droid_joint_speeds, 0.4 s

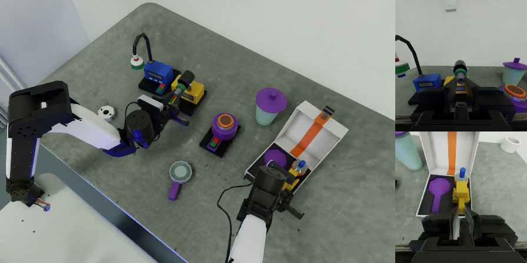R joints 11 94 49 0 16 9, 422 -277 59, 68 -15 -72, -13 -99 9, 12. L joints -34 118 49 71 -41 2, 471 122 129, 99 12 -2, 12 -99 -2, 16. Camera 80 -241 821, 40 29 -87, 59 -81 0

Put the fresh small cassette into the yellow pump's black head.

[0.00, 0.00, 0.00, 0.00, 0.00, 0.00, 1.00, 0.00, 0.01, 0.01, 0.02, -0.02, 0.01, 0.98]
